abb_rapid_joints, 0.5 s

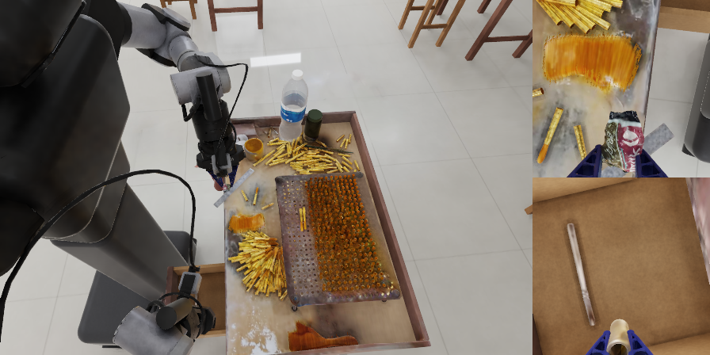R joints -30 -73 74 -119 -48 37 -112, 183 -204 -32, 4 38 -93, 100 -9 0, 12. L joints -20 53 -34 -139 52 79 101, 243 95 109, 14 -43 -89, -97 -24 -4, 22. Camera 356 -321 825, -1 53 -85, 100 2 0
T_ROB_R: MoveAbsJ [-29.5,-72.9,74.3,-119.1,-48.0,37.3,-111.7], vmax, fine, tool0;
T_ROB_R: g_MoveTo 12.1;
T_ROB_L: MoveAbsJ [-19.7,53.5,-34.2,-138.8,51.7,78.8,101.4], vmax, fine, tool0;
T_ROB_L: g_MoveTo 21.9;

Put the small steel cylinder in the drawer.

T_ROB_R: MoveAbsJ [-28.5,-63.9,78.0,-102.5,-49.5,30.0,-118.3], vmax, fine, tool0;
T_ROB_R: g_MoveTo 0.4;
T_ROB_L: MoveAbsJ [-20.4,42.8,-45.0,-136.2,41.1,78.2,101.2], vmax, fine, tool0;
T_ROB_L: g_MoveTo 0.0;
